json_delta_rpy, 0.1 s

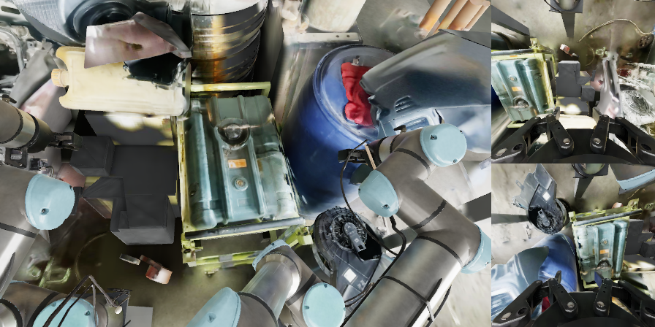R 367 -421 1051, 40 0 -92, 8 100 3, 75. L 400 355 1051, 34 2 -94, -2 100 1, 74. Camera 12 -9 1707, 46 -14 -88, -6 -99 12

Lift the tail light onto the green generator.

{"right": {"position": {"x": -8.4, "y": -13.6, "z": -25.2}, "rotation": {"roll": 0.6, "pitch": 2.0, "yaw": -0.1}}, "left": {"position": {"x": 0.1, "y": -1.0, "z": -29.1}, "rotation": {"roll": 0.4, "pitch": 3.2, "yaw": 1.1}, "grip": 0.85}}
